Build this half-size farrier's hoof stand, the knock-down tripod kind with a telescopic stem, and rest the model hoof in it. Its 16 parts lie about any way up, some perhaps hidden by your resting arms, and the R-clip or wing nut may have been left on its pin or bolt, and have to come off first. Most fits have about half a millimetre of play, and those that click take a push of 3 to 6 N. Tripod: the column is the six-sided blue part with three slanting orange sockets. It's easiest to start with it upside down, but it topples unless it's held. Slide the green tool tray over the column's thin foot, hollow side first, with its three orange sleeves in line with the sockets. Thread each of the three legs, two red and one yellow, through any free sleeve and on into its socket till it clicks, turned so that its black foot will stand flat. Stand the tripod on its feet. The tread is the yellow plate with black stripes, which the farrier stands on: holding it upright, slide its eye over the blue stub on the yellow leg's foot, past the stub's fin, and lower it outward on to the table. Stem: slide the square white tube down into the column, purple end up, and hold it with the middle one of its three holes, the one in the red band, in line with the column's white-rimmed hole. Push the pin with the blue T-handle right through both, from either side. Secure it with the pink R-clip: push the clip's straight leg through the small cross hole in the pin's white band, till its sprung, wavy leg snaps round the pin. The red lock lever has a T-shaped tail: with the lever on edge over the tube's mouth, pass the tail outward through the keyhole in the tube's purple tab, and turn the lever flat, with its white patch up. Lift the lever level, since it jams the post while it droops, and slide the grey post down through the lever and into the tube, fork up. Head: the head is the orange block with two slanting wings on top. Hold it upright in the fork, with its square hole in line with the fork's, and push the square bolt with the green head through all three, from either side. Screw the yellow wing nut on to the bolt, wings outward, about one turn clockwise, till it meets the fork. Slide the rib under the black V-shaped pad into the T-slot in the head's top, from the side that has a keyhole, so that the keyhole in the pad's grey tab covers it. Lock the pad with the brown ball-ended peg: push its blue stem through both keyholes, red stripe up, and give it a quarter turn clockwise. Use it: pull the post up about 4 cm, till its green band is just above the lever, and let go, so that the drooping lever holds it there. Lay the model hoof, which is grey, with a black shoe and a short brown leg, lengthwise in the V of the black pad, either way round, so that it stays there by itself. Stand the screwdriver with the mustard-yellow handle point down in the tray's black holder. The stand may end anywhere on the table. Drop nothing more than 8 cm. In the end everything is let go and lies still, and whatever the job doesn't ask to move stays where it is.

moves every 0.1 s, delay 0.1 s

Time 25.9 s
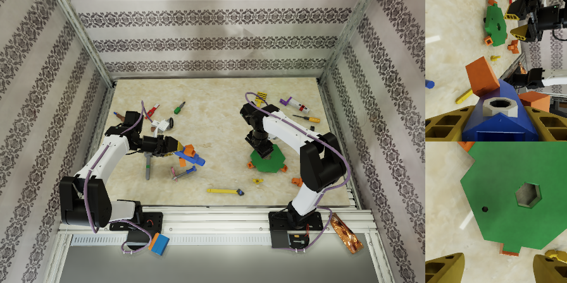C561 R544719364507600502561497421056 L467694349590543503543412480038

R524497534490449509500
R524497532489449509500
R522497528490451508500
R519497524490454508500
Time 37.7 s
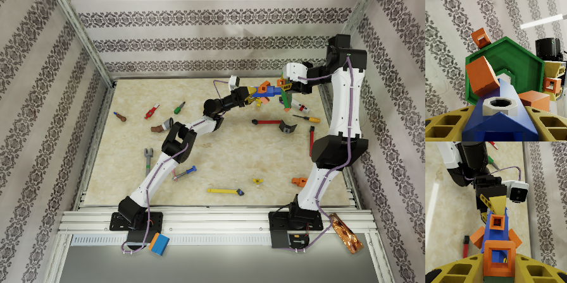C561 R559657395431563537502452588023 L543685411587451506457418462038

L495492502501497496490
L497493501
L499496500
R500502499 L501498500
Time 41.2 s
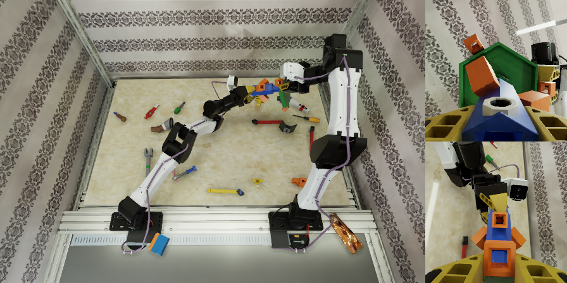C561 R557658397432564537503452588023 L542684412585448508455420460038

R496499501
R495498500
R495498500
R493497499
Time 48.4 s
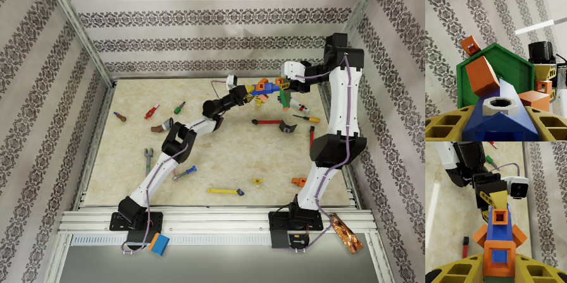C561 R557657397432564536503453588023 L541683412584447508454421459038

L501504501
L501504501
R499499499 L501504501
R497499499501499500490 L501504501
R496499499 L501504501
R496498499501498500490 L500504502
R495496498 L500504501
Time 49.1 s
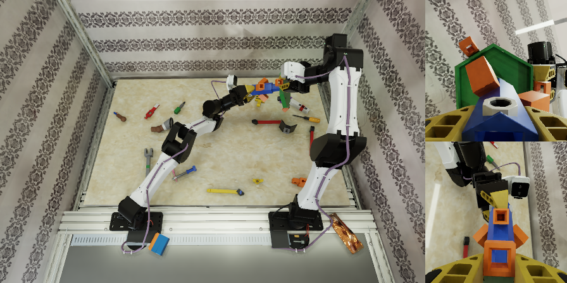C561 R557658397432564536503453588023 L541683412585447508454421459038

R495495498 L500503501
R496495498 L501503500
R496495498 L500503500
R496495498 L500503500
R496495498 L500503500
R497495498 L500503500
R498495499 L500502500
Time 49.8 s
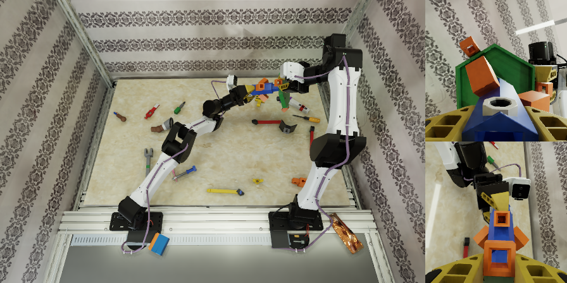C561 R557658397432564536502453588023 L541683412585447508455421459038

R499496499 L500503500
R499498499 L500503500
L500502500
R499501498 L500502500
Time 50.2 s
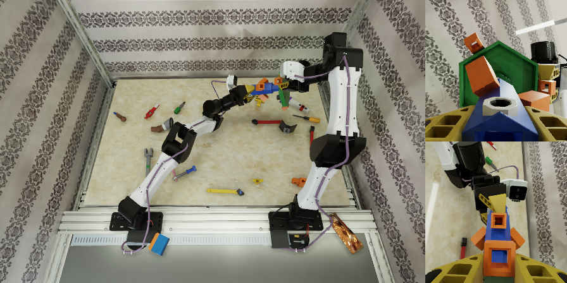C561 R556657397432563536502452588023 L541683412585447508455421459038

L500502500
L500502501
L500502500
L500502500
L500502500
L500502500
R502500499 L500502500
R503500499 L500502500
R506499499 L500502500
R509498500 L500502500
R508498500 L500502500
R507501502500501501490 L500502500
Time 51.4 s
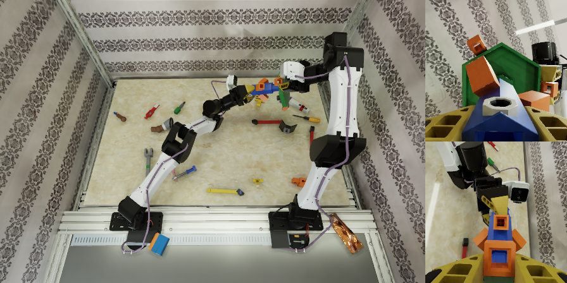C561 R556656395431563536501451587023 L541683412585447508455421459038

R507504503 L500502500
R506504503 L500502500
R505504503
R505504503
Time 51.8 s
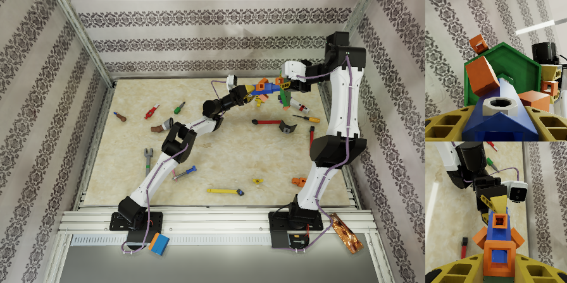C561 R557655395431563537501451587023 L541683412585447508455421459038

R504504503
R502505502
R501504502
R500503501
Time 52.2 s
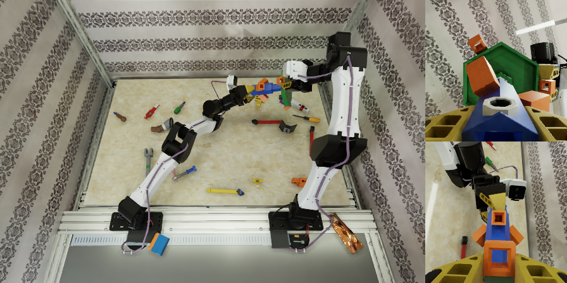C561 R558655396431563537502451587023 L541684412585448508455421460038

R500503500
hold
hold
hold
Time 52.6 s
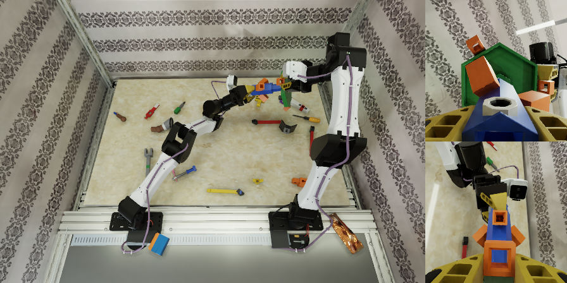C561 R558656396431563536502452588023 L541684412585448508455421460038

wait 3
R500499500
R498499500
R497500500
R495500500
R493498501
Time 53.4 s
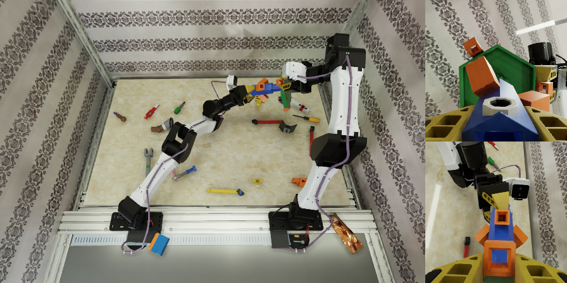C561 R558658396431563535502454589023 L541684412585448508455421460038

R494495502
R495493502504500499490
R495492502504500499490
R496491501504500499490
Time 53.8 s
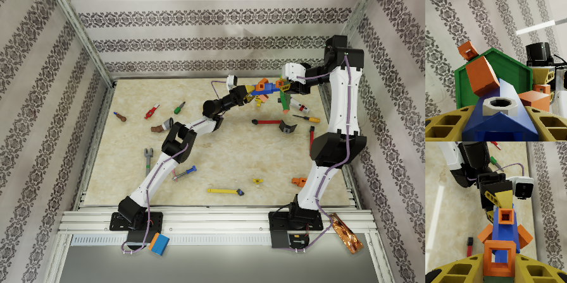C561 R558659396431564534502455589023 L541684412585448508455421460038

R496491501504500499490
R496491501504500499490
R496491502504501499490
R498491501503501499490
R501492501503501499490
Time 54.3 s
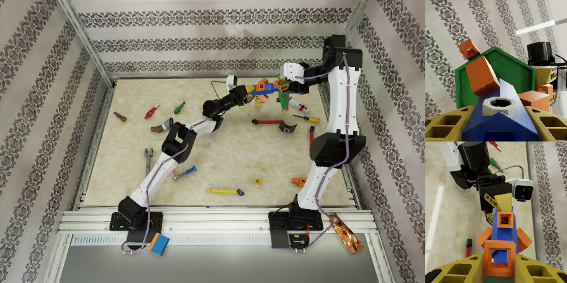C561 R557659396430563534502455589023 L541684412585448508455421460038

R502493499503501499490
R502495499
R502497499
R502498499
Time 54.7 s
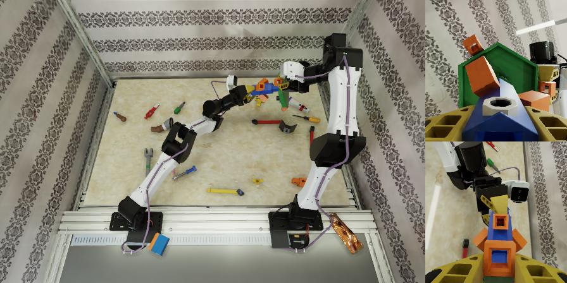C561 R556657396431563535502453588023 L541684412585448508455421460038

hold
hold
hold
hold
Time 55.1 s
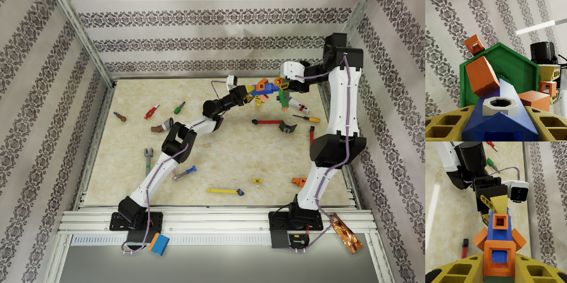C561 R556657396431563536502452588023 L541684412585448508455421460038

hold
R500500499
R499500499
R498500500
R498502501
R497503502
R496504502
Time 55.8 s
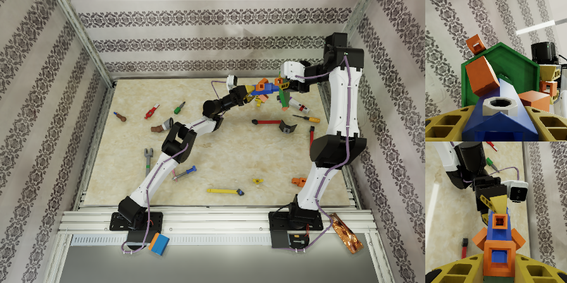C561 R557656396431563536502452588023 L541684412585448508455421460038

R495504502
R493506502
R493507502
R493508502
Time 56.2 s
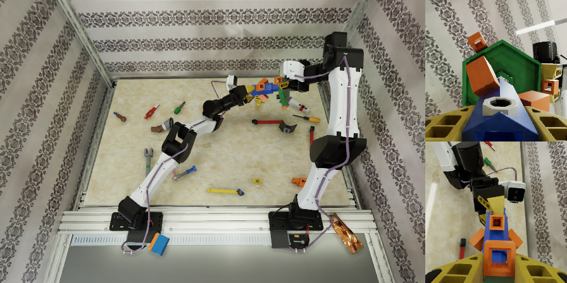C561 R556656397431563537502451587023 L541684412585448508455421460038

R494508502
R495508502
R495507502
R496506501
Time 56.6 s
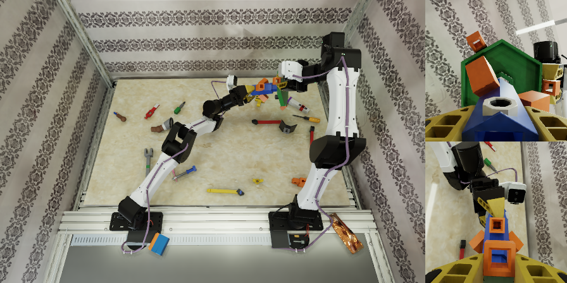C561 R555656397431563537503451587023 L541684412585448508455421460038

R496506501
R496506501
R496506501
R496506500
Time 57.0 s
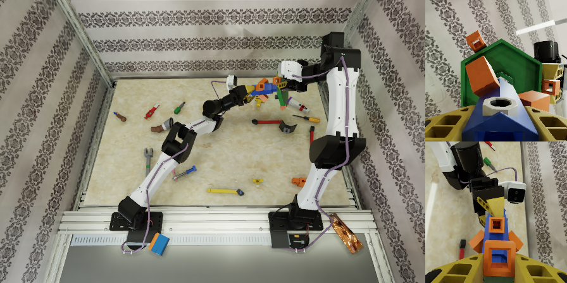C561 R555657397432563537503451587023 L541684412585448508455421460038

R497505500
R498502500
hold
hold
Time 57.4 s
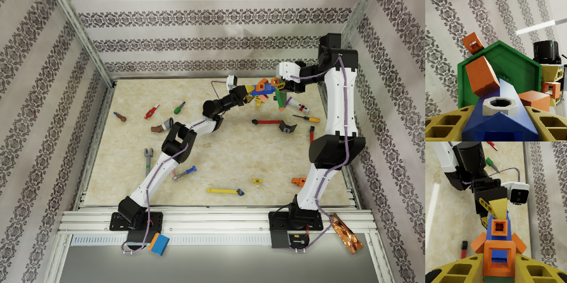C561 R554658397432563536502452588023 L541684412585448508455420460038

R499500500
R498500500
R496501501
R494502501
R494502501
R495502501
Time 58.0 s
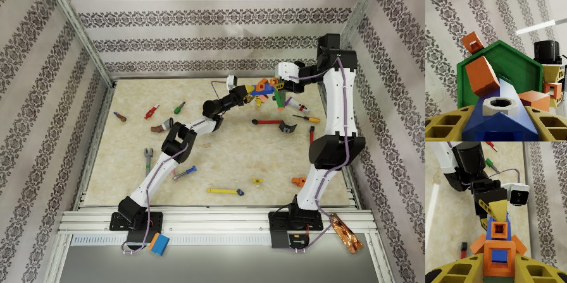C561 R553659397431563536502452588023 L541684412585448508455420460038

R495502501
R494502501
R494502502
R494502502
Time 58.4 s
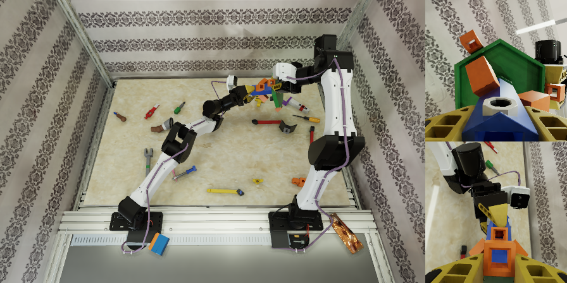C561 R551659398431563536502452588023 L541684412585448508455420460038

R494503502
R494503502
R495502502
R496502502
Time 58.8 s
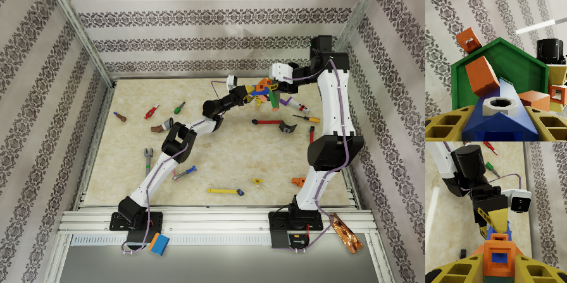C561 R548660398430562535502452588023 L541684412585448508455421459038

R498501501
hold
hold
hold
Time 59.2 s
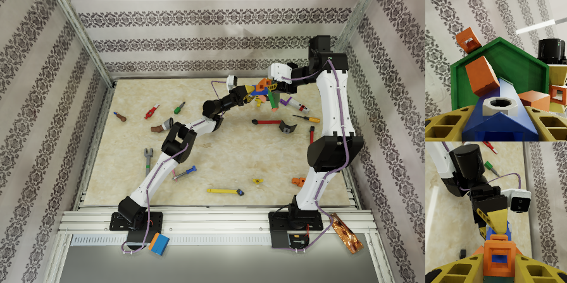C561 R548660398431563536503452588023 L541684412585448508455421459038

hold
hold
hold
hold
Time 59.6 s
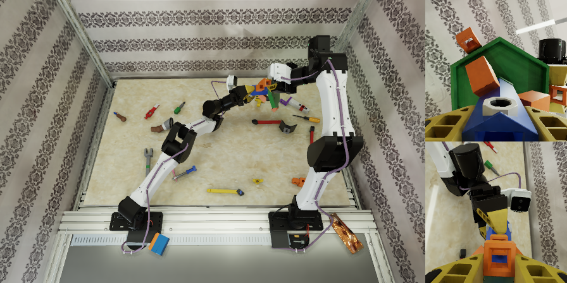C561 R548661399431563536502452588023 L541684412585448508455421459038

R500501501500500500531
R500500500500500500531
R500501500500500500526
R502501499
R502502499
